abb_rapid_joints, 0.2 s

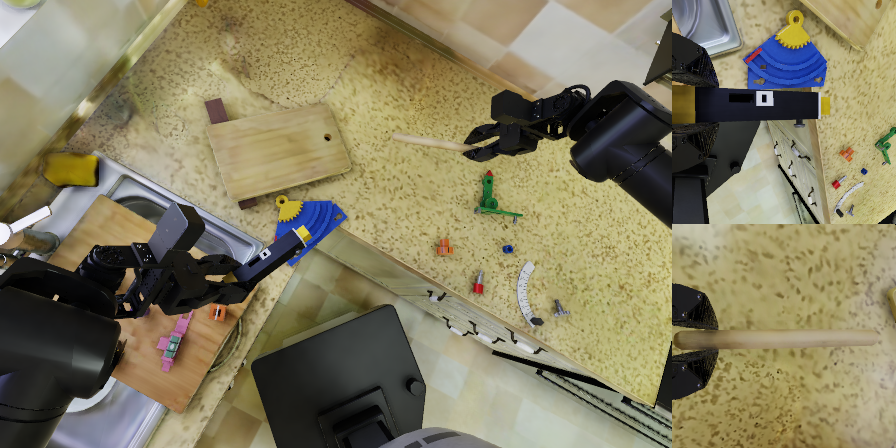R joints -76 -66 86 -79 -26 29 55, 526 -439 80, 22 21 -95, 89 -45 11, 19. L joints -73 58 -73 -104 54 59 -55, 413 137 152, -15 -62 -77, -89 -25 38, 32. Camera 363 79 799, 13 -20 -97, -36 -92 14
T_ROB_R: MoveAbsJ [-75.7,-66.3,86.0,-78.9,-25.6,29.1,55.0], vmax, fine, tool0;
T_ROB_R: g_MoveTo 19.3;
T_ROB_L: MoveAbsJ [-73.1,57.6,-72.9,-103.9,53.9,58.6,-54.7], vmax, fine, tool0;
T_ROB_L: g_MoveTo 31.9;

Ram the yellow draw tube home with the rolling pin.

T_ROB_R: MoveAbsJ [-75.4,-68.0,85.6,-82.6,-25.4,27.2,51.9], vmax, fine, tool0;
T_ROB_R: g_MoveTo 0.0;
T_ROB_L: g_MoveTo 0.0;
